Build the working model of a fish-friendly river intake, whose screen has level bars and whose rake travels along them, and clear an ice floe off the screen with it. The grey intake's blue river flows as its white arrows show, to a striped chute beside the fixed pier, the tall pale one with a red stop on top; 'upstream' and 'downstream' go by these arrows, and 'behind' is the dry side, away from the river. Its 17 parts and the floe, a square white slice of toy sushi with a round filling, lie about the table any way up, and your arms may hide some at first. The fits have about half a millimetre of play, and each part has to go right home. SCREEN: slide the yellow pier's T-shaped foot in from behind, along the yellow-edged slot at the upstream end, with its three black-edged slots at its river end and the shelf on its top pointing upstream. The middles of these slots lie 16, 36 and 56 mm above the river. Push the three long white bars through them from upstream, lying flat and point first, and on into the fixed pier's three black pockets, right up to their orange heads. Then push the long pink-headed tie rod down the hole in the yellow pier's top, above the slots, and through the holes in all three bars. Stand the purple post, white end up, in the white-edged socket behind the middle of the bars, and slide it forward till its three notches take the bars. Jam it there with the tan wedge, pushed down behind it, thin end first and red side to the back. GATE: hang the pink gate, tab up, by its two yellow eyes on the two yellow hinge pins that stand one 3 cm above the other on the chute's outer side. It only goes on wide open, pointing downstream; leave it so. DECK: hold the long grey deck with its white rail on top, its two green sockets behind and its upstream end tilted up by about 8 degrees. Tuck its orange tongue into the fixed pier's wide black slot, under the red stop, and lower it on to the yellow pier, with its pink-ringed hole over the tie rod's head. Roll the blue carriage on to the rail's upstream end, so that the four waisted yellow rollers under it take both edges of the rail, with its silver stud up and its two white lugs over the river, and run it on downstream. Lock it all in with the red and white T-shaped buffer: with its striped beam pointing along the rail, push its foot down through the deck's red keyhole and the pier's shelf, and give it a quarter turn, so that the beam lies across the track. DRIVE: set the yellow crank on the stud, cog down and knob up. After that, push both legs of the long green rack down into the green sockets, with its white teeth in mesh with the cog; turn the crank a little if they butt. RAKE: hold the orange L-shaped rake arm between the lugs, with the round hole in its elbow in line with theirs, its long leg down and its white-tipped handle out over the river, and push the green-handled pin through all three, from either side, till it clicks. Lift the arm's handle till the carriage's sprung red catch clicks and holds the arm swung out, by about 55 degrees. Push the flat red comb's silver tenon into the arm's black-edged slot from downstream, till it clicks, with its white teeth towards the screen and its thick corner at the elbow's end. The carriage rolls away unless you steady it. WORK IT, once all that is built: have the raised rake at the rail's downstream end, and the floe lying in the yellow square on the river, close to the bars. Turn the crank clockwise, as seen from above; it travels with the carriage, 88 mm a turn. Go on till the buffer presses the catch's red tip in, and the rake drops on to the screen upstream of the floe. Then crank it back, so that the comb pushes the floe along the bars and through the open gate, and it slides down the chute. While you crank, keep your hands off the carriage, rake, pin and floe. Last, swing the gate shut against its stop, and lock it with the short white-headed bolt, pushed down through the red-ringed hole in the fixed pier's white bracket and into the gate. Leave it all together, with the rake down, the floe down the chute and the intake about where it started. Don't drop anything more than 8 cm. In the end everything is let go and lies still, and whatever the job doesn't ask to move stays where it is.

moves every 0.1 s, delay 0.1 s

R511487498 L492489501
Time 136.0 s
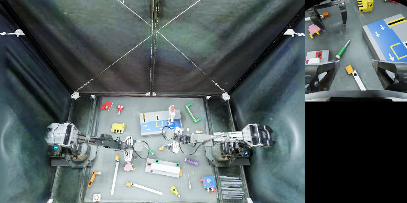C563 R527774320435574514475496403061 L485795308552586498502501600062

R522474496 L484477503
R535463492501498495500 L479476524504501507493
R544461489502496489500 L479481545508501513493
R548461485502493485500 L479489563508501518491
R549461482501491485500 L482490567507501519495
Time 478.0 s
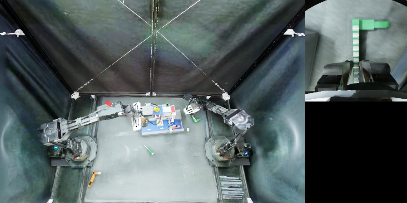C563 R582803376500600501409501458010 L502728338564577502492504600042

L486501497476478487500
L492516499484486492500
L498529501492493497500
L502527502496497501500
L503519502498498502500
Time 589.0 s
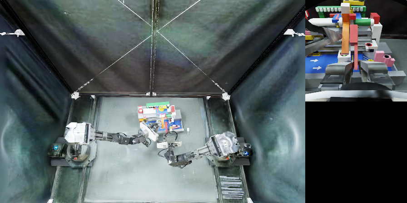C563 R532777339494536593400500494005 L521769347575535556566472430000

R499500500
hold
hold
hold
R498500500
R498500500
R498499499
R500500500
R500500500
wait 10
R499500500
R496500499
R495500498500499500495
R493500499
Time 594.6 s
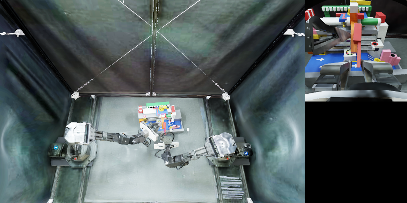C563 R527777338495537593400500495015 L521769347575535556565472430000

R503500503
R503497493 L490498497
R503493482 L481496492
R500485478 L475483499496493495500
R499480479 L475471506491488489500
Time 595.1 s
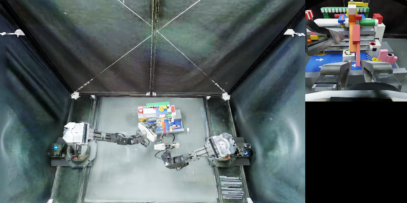C563 R528775335497536593400501496015 L517769346574536557566472431000

R498473487500500501510 L470462516486480483500
R498466495500500502510 L465459520483476481500
R500452501497500500512 L460463520480474480500
R502441505495500498508 L457466518479473479500
R510453518486499490508 L453474514477473480500
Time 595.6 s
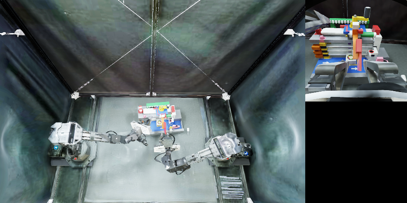C563 R527762331496537593400504494027 L505754353562532571573442463000

R517470530478498483505 L451478510476474481500
R520488535473496482500 L450485504475475482500
R518496533472494485500 L450489500474475483500
R513500525474490490500 L450497493473476484500
R510501521475488494500 L451500488472477485500
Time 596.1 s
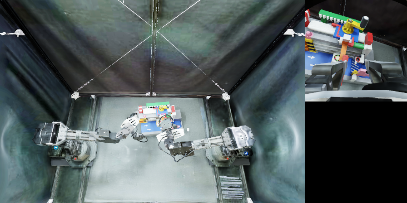C563 R534753342504564576406529481033 L485744356542545579557420515000

R507499519476486498500 L452504481470478486500
R506498519477484501500 L453507475469479487500
R504494519481483505500 L456509467467480489500
R503492519483482507500 L457510461466482490500
R502487520487481511500 L460509452465484492500
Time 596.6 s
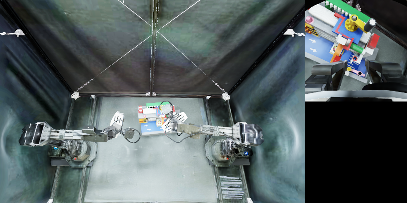C563 R538752350492586551417523449033 L464744347528571564527430566000

R500482522490481514500 L462507446464486492500
R500476524495482517500 L463504440463489494500
R500473525499483518500 L464501436462491495500
R501471527504485519500 L468498439466495497500
R503471530507487520500 L472495443470498498500
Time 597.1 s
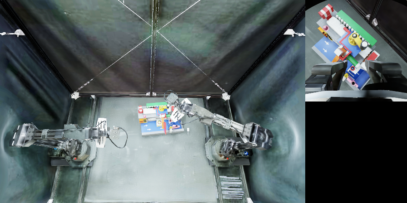C563 R538743360463585536436504424033 L447744324529593524505473596000

R502491521506492515500 L480496456477499500500
R501511511503498509500 L485497467483500500500
R498515502500500504500 L493499482491500501500
R498508500 L499501491496500501500
R498503499 L502503497
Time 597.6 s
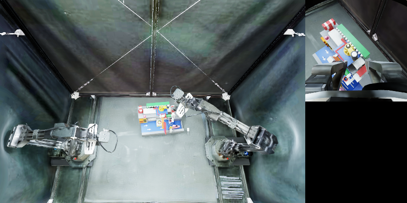C563 R539742367448577537443501418033 L439741310531595499502500600000

R499502500 L503503498
R499501500 L503503499
L503503498
L503503499
L502502499
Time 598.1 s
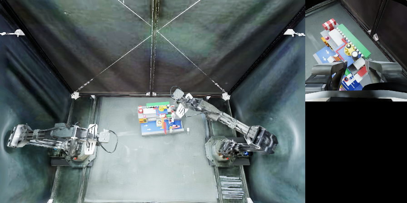C563 R539742367447576537443500418033 L439741309531595499503501600000

hold
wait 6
R498502500
R497505501
R495507502
R494509502
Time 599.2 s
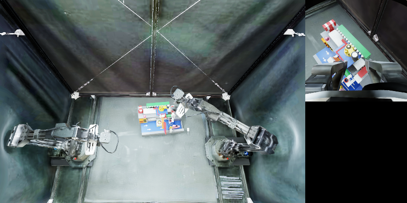C563 R538742368446576537443500418033 L439741309530595498503501600000

R495509501
R495509500
R495511501
R493511501
R493511501499501500500
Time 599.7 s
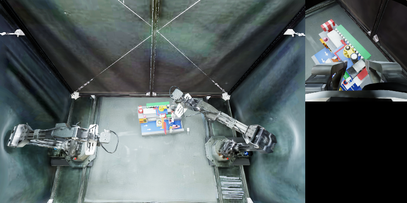C563 R537745369446575538443500418033 L439741309530595498503501600000

R494509500
R494510499
R493510499
R492511499
R492511500
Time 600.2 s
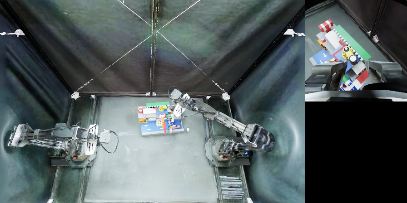C563 R535747370446575538442500419033 L439741309530595498503501600000

R493510499
R494507498
R495505497
R496505497
R496504496
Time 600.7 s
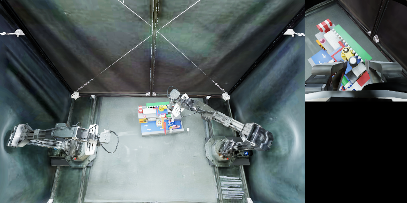C563 R534749371446575538442500419033 L439741309530595498503501600000

R497504497
R496504496
R497503497
R499502498
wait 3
R500500501500500499494
R500500500499500500494
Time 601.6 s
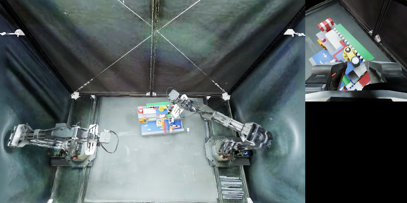C563 R533750370447576538442499419032 L439741309530595498503501600000

R500500500500500500489
R499499500500500500489
R499498501500500500489
R499499500500499500489
R499498501500500501490
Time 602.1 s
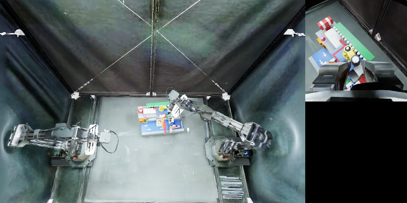C563 R534751370447577537442499419017 L439741309530595498503501600000

R499498501501500500492
R500497501501500500495
R500498501500500501495
R500498501500500501504
R500498501
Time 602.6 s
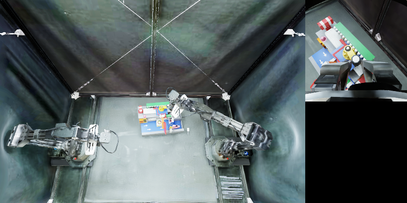C563 R534751370447577537442499418016 L439741309530595498503501600000

R500498501
R500498501
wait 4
R500497503
R500496505
R501495507501500501500
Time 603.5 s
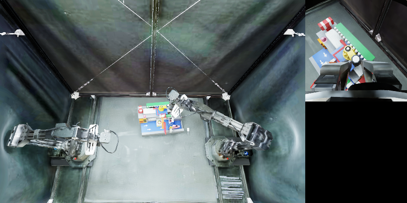C563 R533750370447576537442499418016 L439741309530595498503501600000

R502496508
R502498509
R502499510
R502499510
R501499510
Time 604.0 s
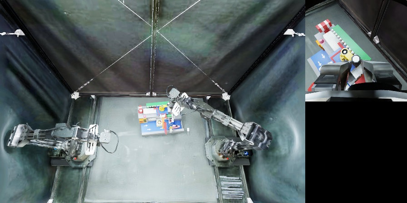C563 R534749373446575537443500418016 L439741309530595498503501600000

R501500511
R501500510
R501500510
R499500510
R499500510
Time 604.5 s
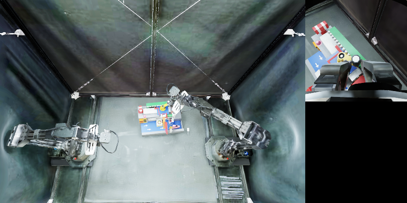C563 R534749376446575537443500418016 L439741309530595498503501600000

R499499510
R498500510
R498500507
R498500507
R497500508
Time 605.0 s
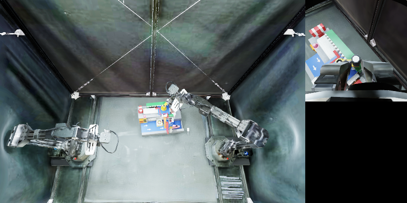C563 R533749379446575537443500418016 L439741309530595498503501600000

R497500508
R496500506
R495500504
R495501503
R495500503
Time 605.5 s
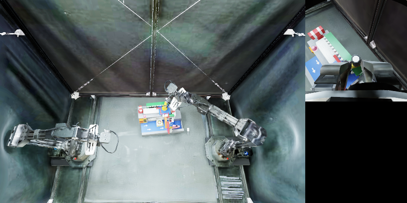C563 R531749381446575537443499418016 L439741309530595498503501600000

R494500503
R492500502
R492500501
R493502499499500499500
R495505499
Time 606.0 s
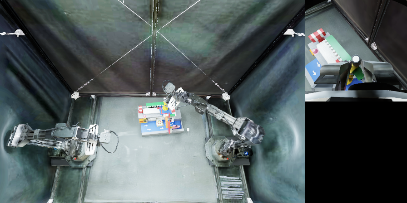C563 R528749381446575537443499418016 L439741309530595498503501600000

R497505499
R498505499
R499504499
R499505500
R500504500
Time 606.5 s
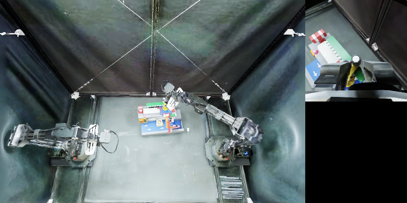C563 R527749381446575537443499418016 L439741309530595498503501600000

R500504500
R500504500
R500504500
R500504499
R500503499
R500500500
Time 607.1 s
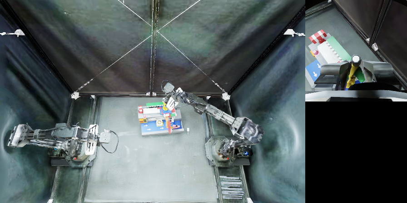C563 R527749381446575537442499418016 L439741309530595498503501600000

hold
hold
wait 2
R505501499
R509502500
R513502499
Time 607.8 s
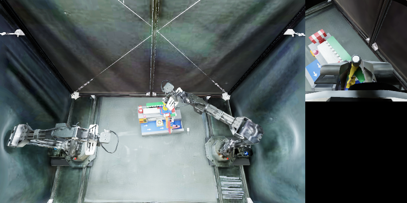C563 R527749381446576537443499418016 L439741309530595498503501600000

R517502499
R518503494
R516502489
R514504483
R511502479
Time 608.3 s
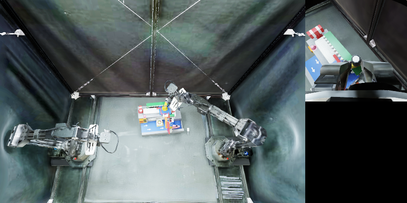C563 R532750380446576538442500418016 L439741309530595498503501600000

R506503474
R502503472
R496502472
R493501472
R488501474
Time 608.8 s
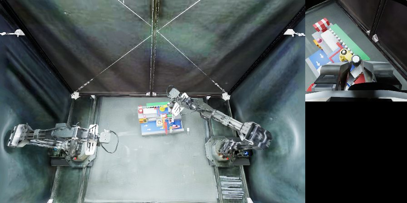C563 R534750372447576538441500419016 L439741309530595498503501600000

R485500477
R483500480
R483500482
R481500485
R480500488
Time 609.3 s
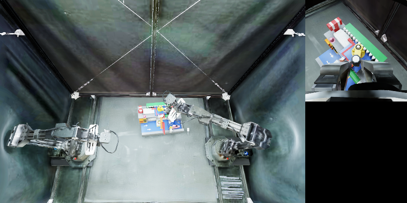C563 R528751363447576537442499418016 L439741309530595498503501600000

R479500491
R478500493
R478499495
R478499497
R478500499
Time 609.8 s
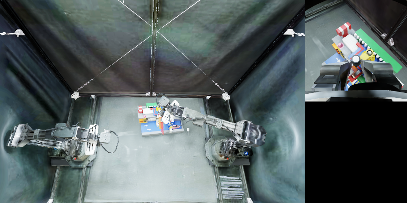C563 R519751361446576537442500418016 L439741309530595498503501600000

R478499501
R479499504
R480499507
R481499510
R483498512
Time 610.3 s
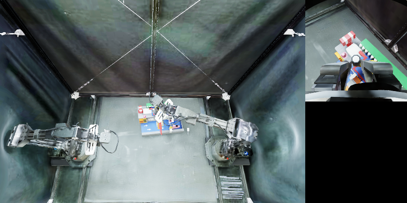C563 R509751363447576538442500418016 L439741309530595498503501600000

R485499514
R486498515
R490498517
R492498519
R497498518
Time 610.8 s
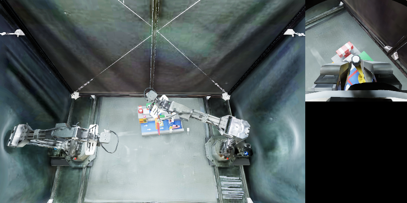C563 R503750370447576537443500418016 L439741309530595498503501600000

R500497519
R501497512
R505498510
R507498508
R509498508
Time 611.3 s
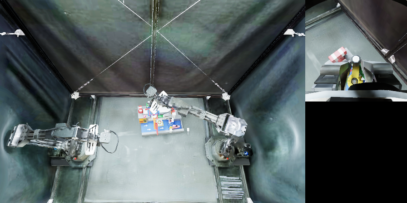C563 R503750376447576537443500418016 L439741309530595498503501600000

R511498507
R511497506
R513498505
R512498504
R512498503
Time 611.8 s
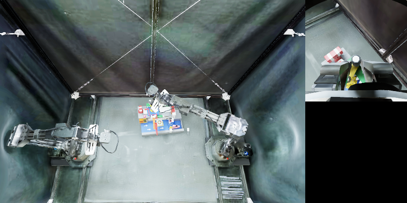C563 R505750378446576536443499418016 L439741309530595498503501600000

R511497501
R509498501
R508498500
R506498500
R506498500
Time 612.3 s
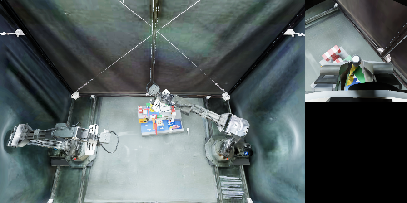C563 R507750378446576537443499418016 L439741309530595498503501600000

R506498500
R506498499
R504498500
R502498500
R501498499
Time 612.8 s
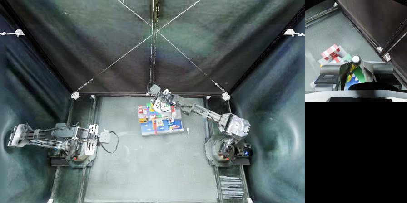C563 R508750379446576537443499418016 L439741309530595498503501600000

R501498499
hold
hold
R499498500
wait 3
R499498500
hold
hold
R502500499500501499500
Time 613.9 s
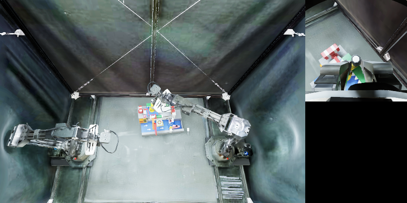C563 R508750378447576537443499418016 L439741309530595498503501600000

R505499498
R506500498500502499500
R505500495
R504500494500500500500
R503500492
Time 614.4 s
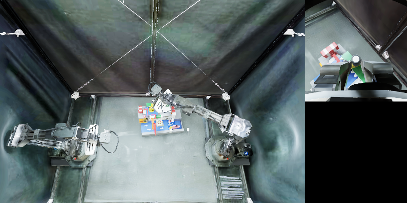C563 R510750378448577538441500419016 L439741309530595498503501600000

R503500491
R503501490
R502501490
R502501489
R501502488
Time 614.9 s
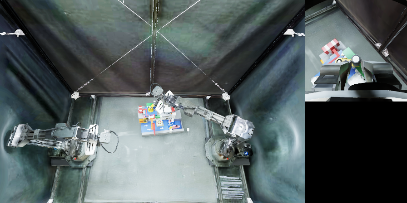C563 R512750376448577538441500419016 L439741309530595498503501600000

R500502488
R500502489
R500502490
R500502492
R499501494
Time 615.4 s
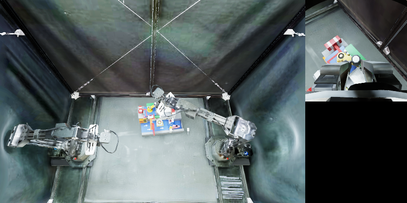C563 R513750373448576538441500419016 L439741309530595498503501600000

R499502495
R499502496
R499502496
R499501496
R499502496
R498501497
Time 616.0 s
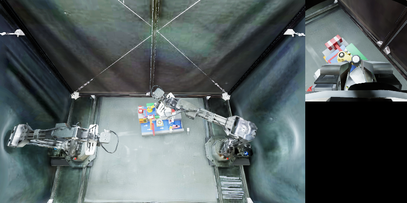C563 R513750372448576538441500419016 L439741309530595498503501600000

R498501498
R499502498
R499500498
R499501498
R499501498
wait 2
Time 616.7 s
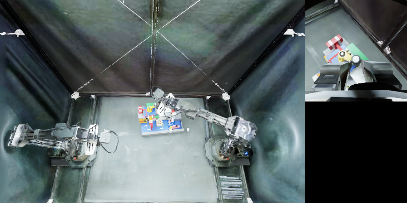C563 R513750372448576538442500419016 L439741309530595498503501600000

hold
hold
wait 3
R499500506
R498499512
R497499517
